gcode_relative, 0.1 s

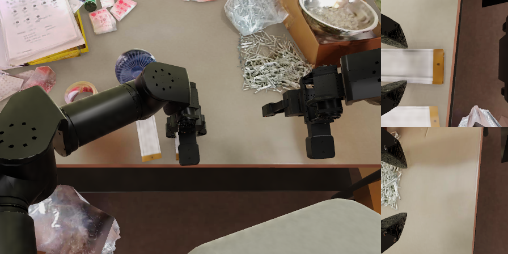R 510 -218 121, 34 0 -94, 0 100 0, 77. L 508 49 27, 14 0 -99, 0 100 0, 57. Camera 135 64 815, 45 -3 -89, -8 -100 0

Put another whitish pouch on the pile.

T2 G91 G1 X0.3 Y-0.1 Z-0.3 A0.0 B-0.2 C0.0 S69.7
